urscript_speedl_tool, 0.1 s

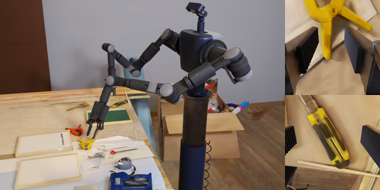R -218 773 2141, 1 100 -1, -34 2 94, 74. L -290 817 1575, -35 93 -12, -88 -28 39, 34. Camera 868, 0 34 94, 100 0 0

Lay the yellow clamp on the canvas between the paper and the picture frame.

speedl(in_tool([0.000, 0.000, 0.000, 0.00, 0.00, 0.00]), a=5) # right
rq_move(3) # right
speedl(in_tool([-0.004, 0.002, 0.016, 0.00, 0.00, 0.00]), a=5) # left
rq_move(132) # left
